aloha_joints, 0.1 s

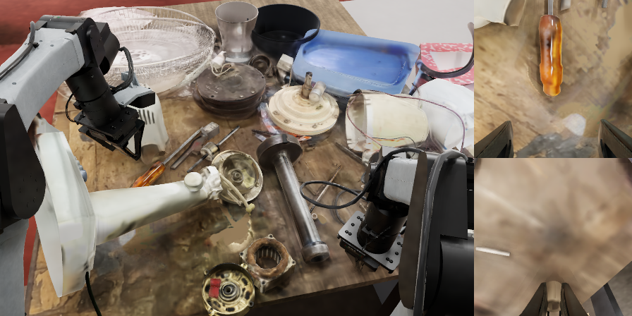R joints -15 92 46 -44 0 29, 233 -295 15, 0 0 -100, -70 -71 0, 11. L joints -8 128 121 -82 9 25, 432 140 130, 1 -16 -99, -55 -82 13, 60. Camera -99 -53 681, 67 -3 -74, -4 -100 0
[-0.147, 2.233, 2.120, -1.423, 0.156, 0.438, 0.61, -0.267, 1.604, 0.797, -0.764, 0.001, 0.511, 0.11]

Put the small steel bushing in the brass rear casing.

[-0.147, 2.233, 2.120, -1.423, 0.156, 0.438, 0.61, -0.267, 1.598, 0.815, -0.797, 0.000, 0.519, 0.00]
